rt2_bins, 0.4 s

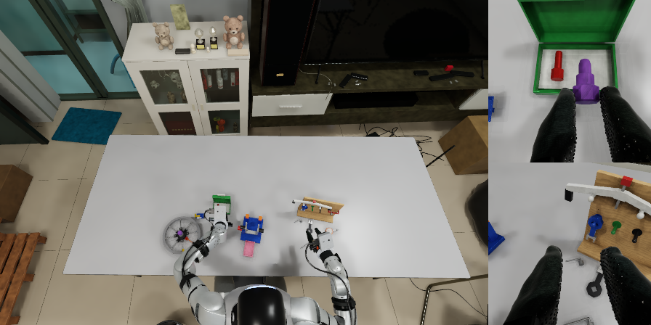R 272 -241 161, 89 25 -38, 27 -96 1, 28. L 390 137 46, 76 0 -66, -3 -100 -3, 18. Camera 28 42 1169, 49 -1 -87, -1 -100 0

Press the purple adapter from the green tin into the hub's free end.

0 128 128 128 128 128 128 161 85 122 122 127 131 148 255
